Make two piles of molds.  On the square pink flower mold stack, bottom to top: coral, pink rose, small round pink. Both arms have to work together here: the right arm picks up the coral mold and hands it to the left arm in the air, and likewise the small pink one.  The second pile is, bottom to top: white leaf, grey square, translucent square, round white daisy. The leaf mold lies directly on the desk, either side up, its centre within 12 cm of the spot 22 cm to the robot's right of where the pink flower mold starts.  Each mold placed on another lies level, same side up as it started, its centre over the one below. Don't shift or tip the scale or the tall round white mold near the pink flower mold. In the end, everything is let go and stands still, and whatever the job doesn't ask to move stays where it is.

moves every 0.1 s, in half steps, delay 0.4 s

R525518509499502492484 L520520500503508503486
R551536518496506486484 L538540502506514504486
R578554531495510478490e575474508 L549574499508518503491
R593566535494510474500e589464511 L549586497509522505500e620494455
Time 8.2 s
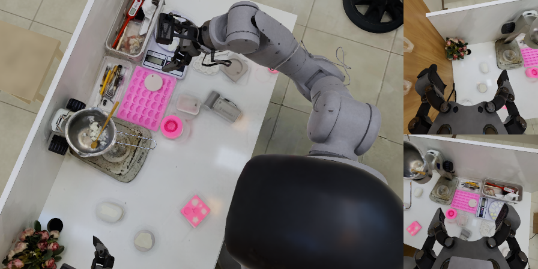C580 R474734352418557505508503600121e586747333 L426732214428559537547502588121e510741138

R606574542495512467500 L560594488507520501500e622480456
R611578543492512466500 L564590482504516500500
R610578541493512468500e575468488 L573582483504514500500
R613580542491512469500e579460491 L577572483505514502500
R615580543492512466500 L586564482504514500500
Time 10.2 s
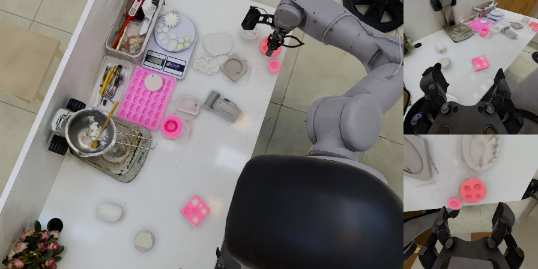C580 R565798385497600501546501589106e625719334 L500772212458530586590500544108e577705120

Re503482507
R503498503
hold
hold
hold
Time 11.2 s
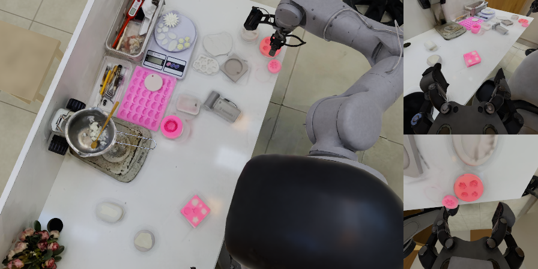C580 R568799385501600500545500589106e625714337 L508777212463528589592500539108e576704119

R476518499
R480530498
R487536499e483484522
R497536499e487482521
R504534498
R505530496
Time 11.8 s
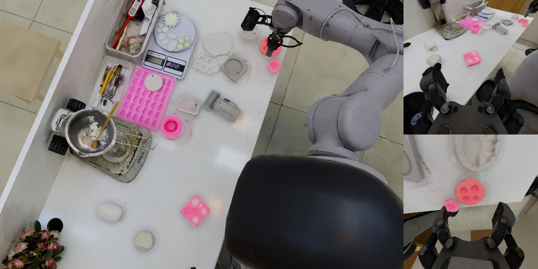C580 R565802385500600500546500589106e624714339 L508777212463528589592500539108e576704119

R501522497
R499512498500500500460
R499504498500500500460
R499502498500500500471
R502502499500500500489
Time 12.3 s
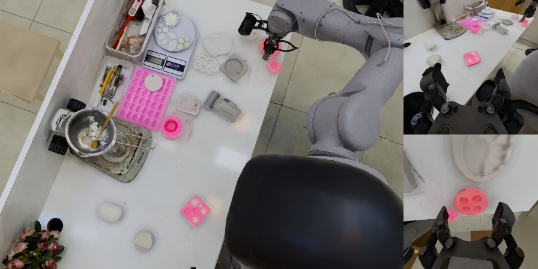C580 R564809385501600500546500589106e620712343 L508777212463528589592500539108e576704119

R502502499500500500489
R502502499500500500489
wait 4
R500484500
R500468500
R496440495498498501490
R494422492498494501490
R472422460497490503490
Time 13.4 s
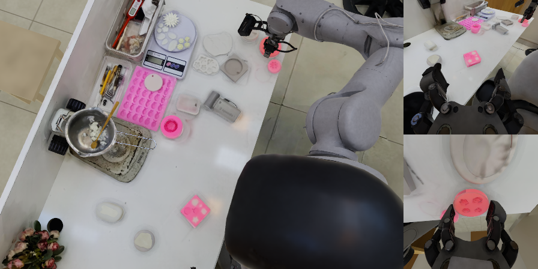C580 R564810385501600500546500589077e620712343 L508777212463528589592500539108e576704119

R454432426495486504490e516472496
R440460397493484503490e504468509 L501504528500504500500
R438484387494482500490 L501506556497510499500
R433494381492480501490 L500502584500514500500
R432496379492480501490 L499498598501516502500
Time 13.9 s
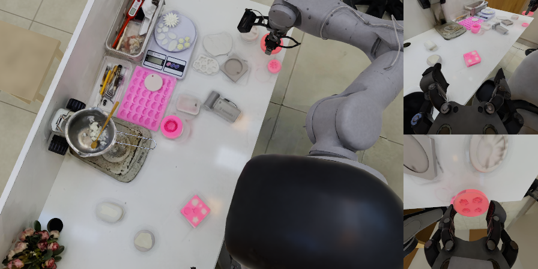C580 R561795380500600498542502591077e624710341 L508777212463528589592500539108e576705120

R429496380492480501490e450474547 L500500604501516502500
R430496379492480501490e433468554 L499498607501516502500
R435496380494478500490 L499498607501516502500
R435494380494478500490 L498500605501516502500
R434494382494478500490 L498500605500516500500
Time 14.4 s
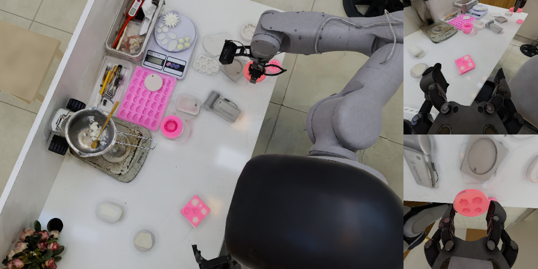C580 R545791352499600492530508595077e619705346 L509780228473531591596500529108e572716122

R436496383496478500490 L499500607500516500500
R440496386496478500490 L499500607501516502500
R444498387496476500490 L500500604501516502500
R450498400497480499490 L499500596500514500500
R456500410497482499490 L500500589500514500500
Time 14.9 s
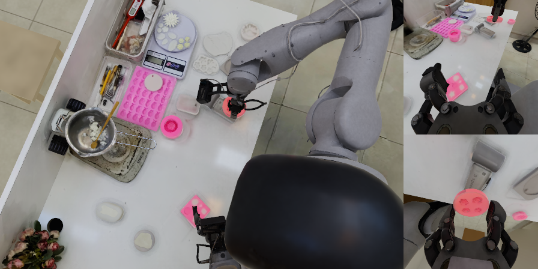C580 R527790322497599484517516597077e595695359 L511782253486534593599500515108e565736134

R465500432496486500490 L500498567500510500500
R475500450496490500490 L498496553501508502500
R487500473e460488488 L499498529
R497500488e477486492 L498496512
hold
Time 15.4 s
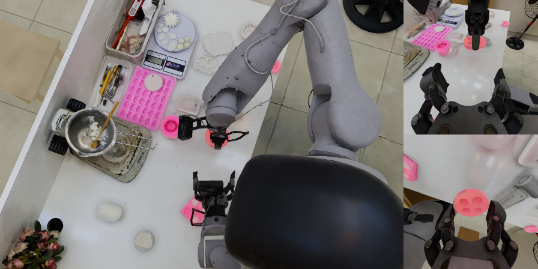C580 R514789298499598480503520598077e561686360 L511784276498535594600500502108e557750151

L499496503
R500498496 L499496503
R500498496 L499496503
hold
hold
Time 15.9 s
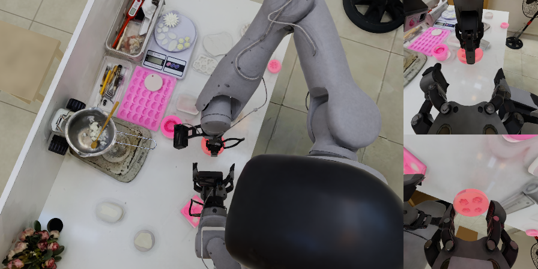C580 R511790294500598479501521598077e554685358 L511784280501535594600500499108e554752155

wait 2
L500504526
L501510549
L502516562
L502516562
L500512548
L501510534
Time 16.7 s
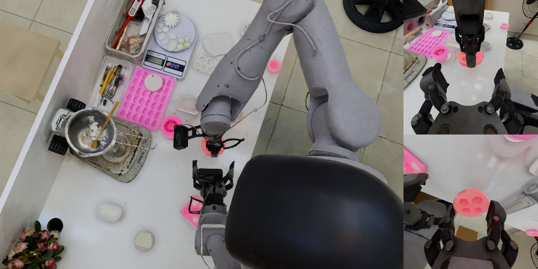C580 R511789294500598479500521598077e553685358 L511784284501535594600500499108e553753158

L498510522
L501506519
L499504509500500500460
L501504502499500498460
L500504500499498498469
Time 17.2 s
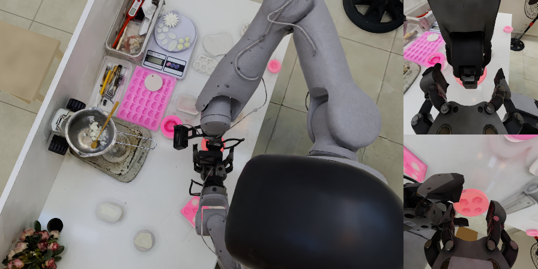C580 R511789293500598479500521598077e553685358 L512786296501535594600500499108e550756168

L500504500500500500484
L500504500500500500484
L502504499500500500484
hold
hold
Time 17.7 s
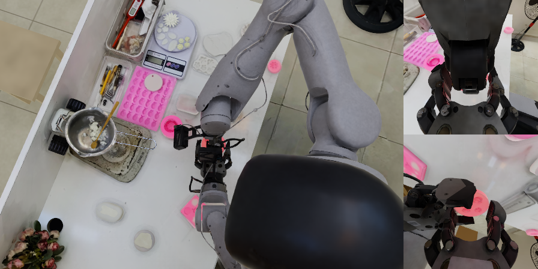C580 R511789294501598479500521598077e553685358 L511787298501535594600500499082e550756170

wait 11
R500500500500500500518
R500500500500500500518
R501500502502500499513
hold
hold
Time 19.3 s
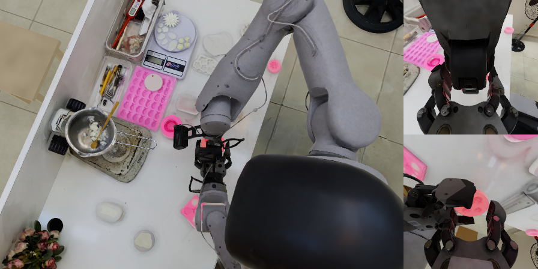C580 R511789294500598479500521598078e553685358 L511787298500534594600500499082e550756170

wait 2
R501488508
R502474514
R494460526501504502500
R487450536502506504500
R460482534511522515500 L499496472
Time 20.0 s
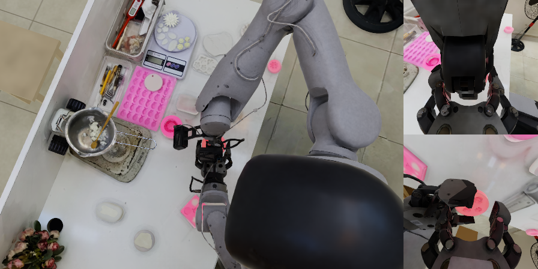C580 R511789294501598479500521598093e554684358 L512787298501535594600500499082e550756169

R438518528518536523500 L499496444
R440538518520538522515 L493500414502490504490
R432540524522540526514 L495498400505484507490
R435540521521540524509e451546486 L490504387506476508490
R447546513519538520500e425520471 L472508380507468512490
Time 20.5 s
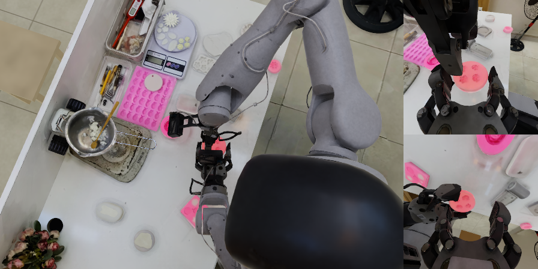C580 R506783301492599486510515598093e558682359 L511787294500534594600500500082e551755166

R443544515519536520500 L471514382507466512490
R441544520522536521500 L468518386505468511490
R455536512518528516500e439538463 L467520405504474509490
R467530503513520510500e449526467 L470522422504478509490
R481516501507510506500 L476522443502482506490
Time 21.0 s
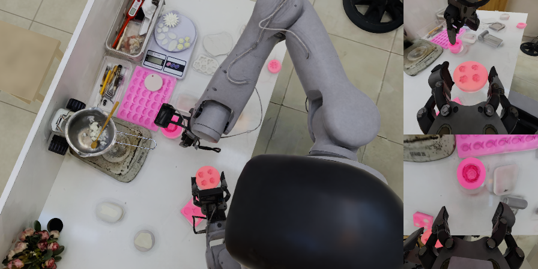C580 R489791307469595511544504590107e547691356 L505786268477527594597509521082e559746145

R495508498 L483522455502486504490
Re486482493 L491510478501494502490
Re486482493 L499510492
hold
hold
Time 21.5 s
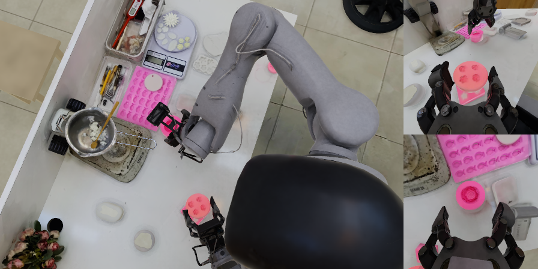C580 R479798310463588529560500580107e535697349 L497790248456520588590515542082e565738136

hold
hold
hold
hold
hold
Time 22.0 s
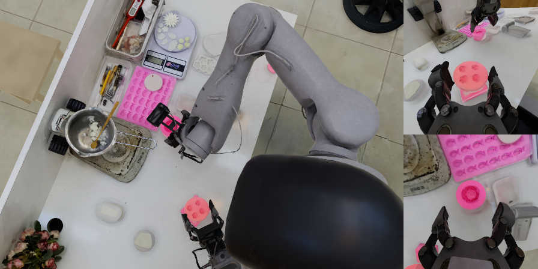C580 R479798310463588528560500580107e534696348 L497791246455520587589515543082e565738136

hold
R492520506 L497518499
R483542511 L497538497
R488546512e468496474 L498538496
R493536509e464486472 L499528498
R490520508 L500518500
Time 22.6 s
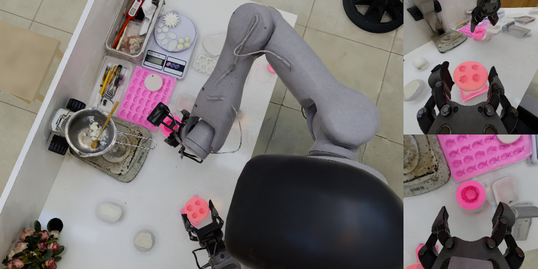C580 R479798310462588528560500580107e533695347 L497791246455520587589515543082e565738136

R490516506 L501516502
R496510502500500500461e483490485 L502508504502500499516
R502506499499500498461e486488488 L501502502502500499516
R498500501502498499472 L503500501500500500513
R498500501500500500486
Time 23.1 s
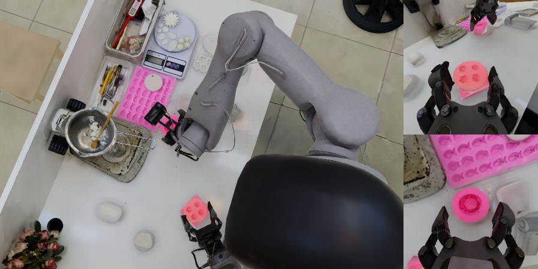C580 R476807312463588529561500579107e528695343 L496799245455520587589516543082e563740138

R501500502500500500486
R501500502500500500486
hold
hold
hold
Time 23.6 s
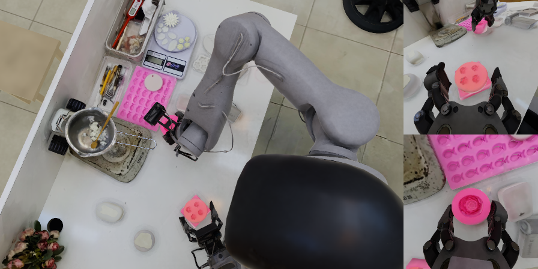C580 R476808312463588528561500579082e526693341 L496800245455520587589515543096e563740138

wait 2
R510488494 L500484500
R519476488 L500470500
R533466469500490500490e490456491 L501450493501500497500
R540460455500480500490e484442483 L504438483500500496500
R548466433502460499490 L516440450499502492500
R550474417501448502490 L528450417499504487500
R551482403500444500490e462460451 L536464398496506486500
R545484401499446498490e453458435 L539466397496506486500
R529482399502444499490 L535472407497504488500
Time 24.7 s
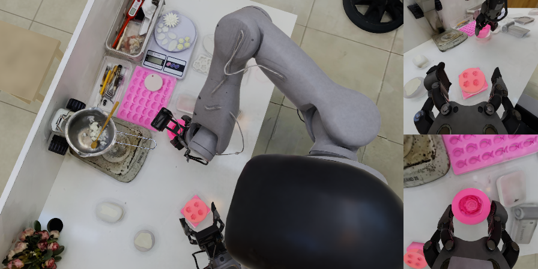C580 R483801306460588525552500585082e525686340 L497789243455520587589513543096e565734132

R522482398502444499490 L531478422498504490500
R512480393502444499490 L522484443497504493500
R504476390500444500490 L517488456498502494500
R500476392501442502490 L508492477
R500478392501444502490 L503500492
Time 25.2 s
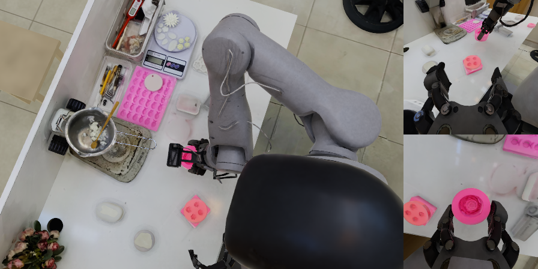C580 R493796282453588503508500600082e517678328 L505779220461526588592503540096e565712116

R500484400501448502490
R502490406499452503490
R506500430501464502490
R508506447501474502490
R506504472500486500490e495508489
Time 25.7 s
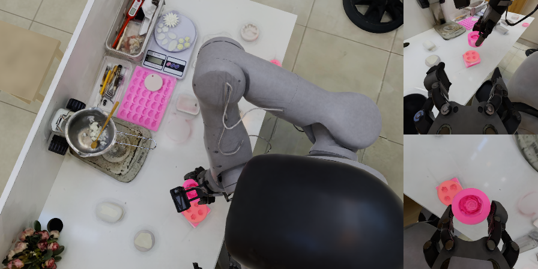C580 R495792255458589481460500591082e511670311 L508777213463528588592500539096e564703112

R502502488e498508505
hold
hold
hold
hold
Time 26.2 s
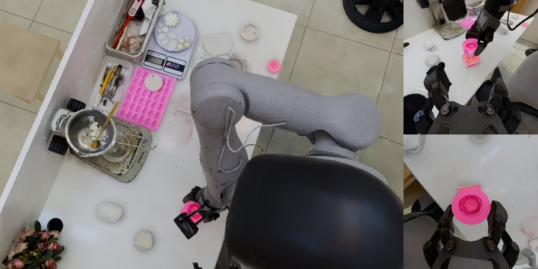C580 R496792243463589472439499579082e509668301 L508777213463528589592500539096e564703112

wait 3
R499516498
R499532498
R503534501
R505526502e494532507
R503520501e496528510
R503518501
R501510502500500500520
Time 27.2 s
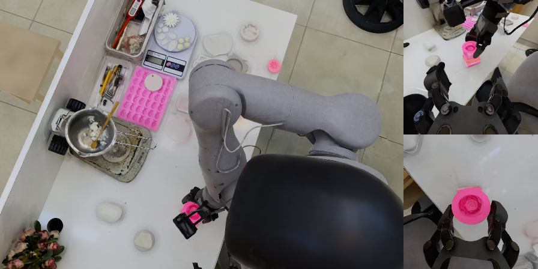C580 R496795242463588471439500579082e508672301 L508777213463528589592500539096e564703112

R502506504500500500520
R501502502500500500516
hold
hold
hold
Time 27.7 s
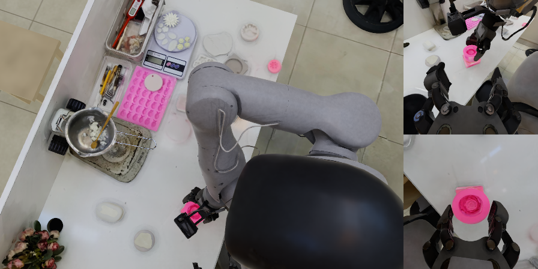C580 R496799242463588471439500579091e507677302 L508777213463528589592500539096e564703112

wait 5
R500484500
R500468500
R503440503
R505422507500502500500
R524440546502508495475
R543464584503514492475e539464579
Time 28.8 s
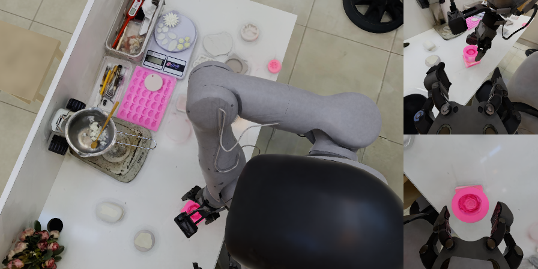C580 R496797242463589472439500579101e508675303 L508777213463528589592500539096e564703112

R556498613505518487484e539484590
R554516619504518488500
R545530624505518487500
R538538627505518487500
R538534627505516487500e542498565
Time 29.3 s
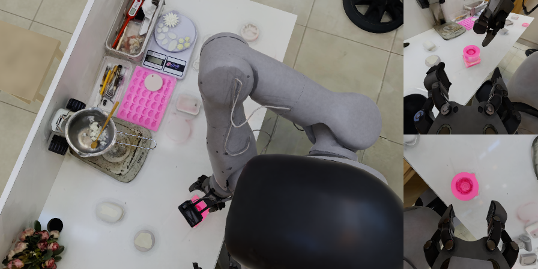C580 R503786254465591475444501583078e514664313 L508777213463528589592500539096e564703112

R545530629506516489500e549498566
R552520626504518490500
R560516623504518490500
R565506620506516489500
R573500617506516489500e564474540
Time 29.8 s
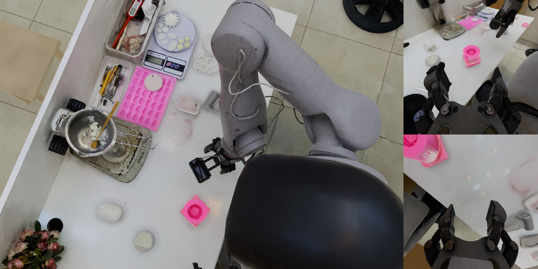C580 R514793284473595483455503589077e523662329 L508777213463528589592500539096e564703112

R577490613506516489500e573468539
R583486606504520490500
R587480600506518489500
R591478599507518486500
R579488608508518488500e548478512
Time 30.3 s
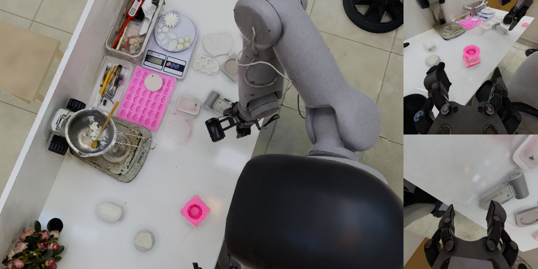C580 R530795313481598489466504594077e536657339 L508777213463528589592500539096e564703112

R570502621508516488500e549496523
R564512618506518489500
R564516617506516489500
R557520600504514490500
R549524586505512491500e533528532
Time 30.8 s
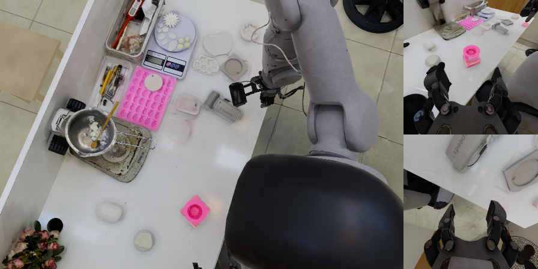C580 R551792338491599495481503598077e547651342 L508777213463528589592500539096e564703112

R536524561504508494500e533526527
R526522541501506497500
R514512518
R507506506
hold
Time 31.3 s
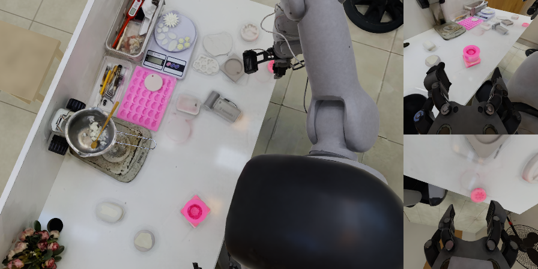C580 R565796363499600500493500600077e554655349 L508777213463528589592500539096e564703112

hold
hold
hold
R500524500
R501548502
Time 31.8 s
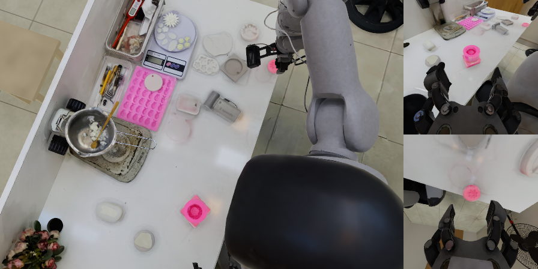C580 R567799366500600500495500600077e556659351 L508777213463528589592500539096e564703112

R503550501
R502540499
R502530499
R502522499
R500512500500500500460
R501504502502500499460
R501500502502500499472
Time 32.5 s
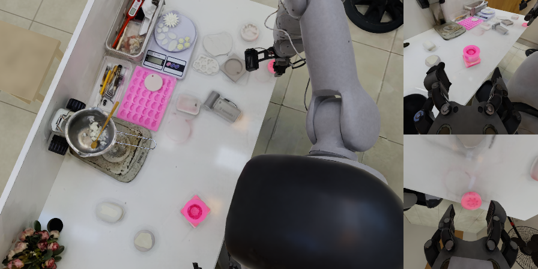C580 R567808367500600500495500600077e558666355 L508777213463528589592500539096e564703112

R499500498500500500488e510498502
R499500498500500500488e510498502
R498500501500502500488
hold
hold
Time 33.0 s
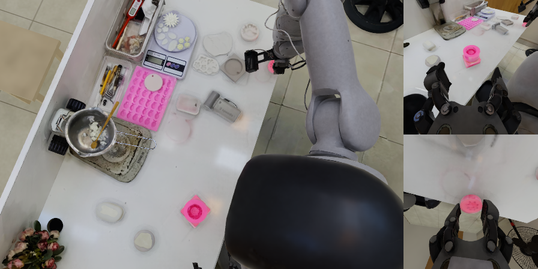C580 R567810367500600500495500600049e559668356 L508777213463528589592500539096e564703112

hold
hold
R498484501
R499468498
R497440497
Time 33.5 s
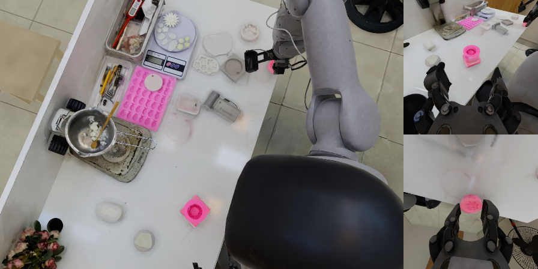C580 R567810367500600500496500600049e559668356 L508777213463528589592500539096e564703112

R496420495498500501490
R469420467496500500490 L501502528499506498482
R449430439496500500490e499426455 L502506558497510499482
R426458410494500500490e506448467 L501502586501512502488
R415482399493502503490 L503502601501514502500
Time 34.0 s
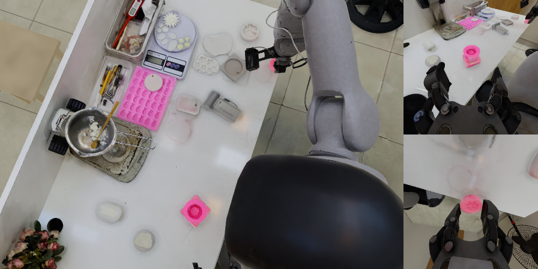C580 R567802365500600499496501600049e558661353 L508777213463528589592500539096e564704112

R411494390490500502490 L503500607500516500500
R415496390491500499490 L501498608500516500500
R415496390492498501490e497514508 L500498608501516502500
R419498389490498502490e498524516 L500502608501516502500
R416498386488502503490 L501504608500516500500
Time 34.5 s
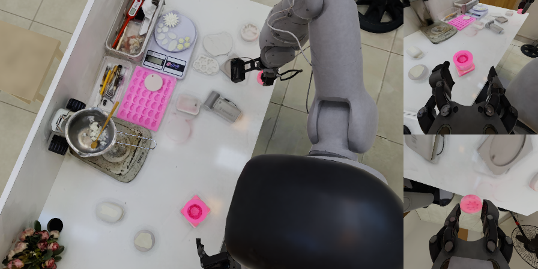C580 R552791347500600494498506600049e557649346 L509781230472531591596500529080e561717117

R418498387489500500490 L501504608500516500500
R421498388489500500490 L501502608501516502500
R421498392491500499490e452548505 L501504608501516502500
R433500407493498499490e455546501 L502502599500514500500
R441500414492500501490 L501502591500512500500
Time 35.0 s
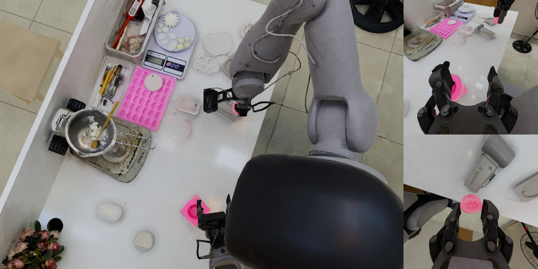C580 R531790321500599487500513599049e552653347 L511783256486533593599500515079e556737131

R458502440 L501500571500510500500
R469500457496498500490 L503502553500508500500
R484502478 L503500527
R496502491 L502498510
hold
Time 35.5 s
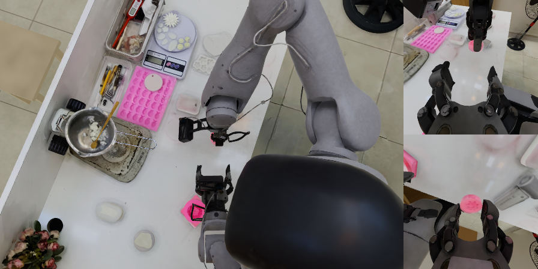C580 R514789298500598481501519598049e542662346 L511784279498534594600500502079e549751149

hold
hold
hold
hold
hold
